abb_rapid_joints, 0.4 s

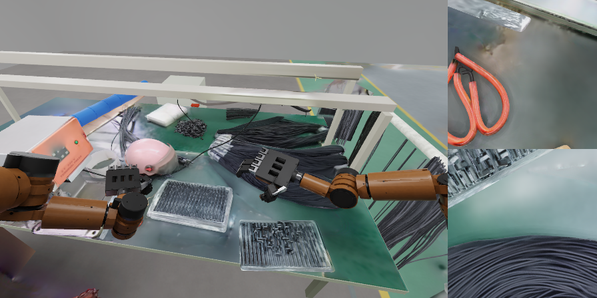R joints 148 -54 -1 69 -95 -33 -28, 628 -145 154, 14 4 -99, -93 -34 -15, 111, tips -94 -59 160, -148 -175 145, -124 -197 143, -38 -91 42, -19 -109 35. L joints -134 -71 -9 67 33 -97 76, 698 420 53, 10 8 -99, 53 84 12, 41, tips -95 77 146, -98 118 150, -73 135 149, -37 90 43, -18 109 35. Torso joints 583. Base. Head 0 39. Camera 95 -1 787, 78 0 -63, 0 -100 0
T_ROB_R: MoveAbsJ [147.5,-54.0,-1.5,69.2,-95.1,-33.5,-27.8], vmax, fine, tool0;
T_ROB_R: g_MoveTo 110.6;
T_ROB_R: Set_thumb [-94.3,-58.7,160.4];
T_ROB_R: Set_index [-147.6,-174.8,145.3];
T_ROB_R: Set_middle [-124.0,-197.0,143.1];
T_ROB_R: Set_ring [-37.5,-90.6,41.8];
T_ROB_R: Set_little [-18.7,-109.0,35.0];
T_ROB_L: MoveAbsJ [-133.6,-71.1,-9.2,66.6,32.5,-96.6,76.3], vmax, fine, tool0;
T_ROB_L: g_MoveTo 41.4;
T_ROB_L: Set_thumb [-95.4,76.7,146.3];
T_ROB_L: Set_index [-98.1,118.2,150.2];
T_ROB_L: Set_middle [-73.5,135.3,148.9];
T_ROB_L: Set_ring [-36.5,90.3,43.4];
T_ROB_L: Set_little [-18.4,109.2,34.8];
Set_torso [583.1];
Set_base [0.0,0.0,0.0];
Set_head [0.0,39.2];

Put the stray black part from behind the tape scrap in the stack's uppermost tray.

T_ROB_R: g_MoveTo 110.0;
T_ROB_R: Set_index [-147.3,-174.4,145.5];
T_ROB_R: Set_middle [-123.6,-196.6,143.3];
T_ROB_R: Set_ring [-37.6,-90.6,41.8];
T_ROB_L: MoveAbsJ [-132.7,-72.4,-9.8,63.7,33.5,-95.3,75.3], vmax, fine, tool0;
T_ROB_L: g_MoveTo 40.1;
T_ROB_L: Set_thumb [-95.3,76.7,146.3];
T_ROB_L: Set_index [-98.0,118.2,150.2];
T_ROB_L: Set_middle [-73.9,135.9,149.0];
T_ROB_L: Set_ring [-36.7,90.5,43.3];
T_ROB_L: Set_little [-18.4,109.2,34.9];
Set_base [-0.1,-0.1,0.0];
